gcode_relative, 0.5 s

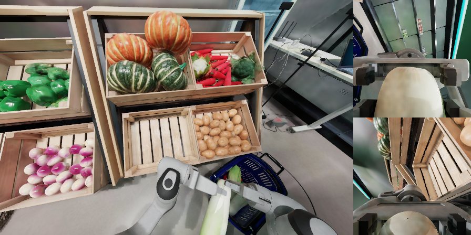R 508 -53 631, -6 100 -1, 28 1 -96, 77. L 475 -44 625, 5 -100 0, -27 -1 96, 69. Camera 357 120 1160, 58 25 -78, 43 -90 2

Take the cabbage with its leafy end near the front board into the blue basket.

T1 G91 G1 X-0.4 Y0.6 Z-0.1 A0.0 B0.0 C0.0 S78.0
T2 G91 G1 X0.0 Y0.0 Z0.0 A0.0 B0.0 C0.0 S28.1
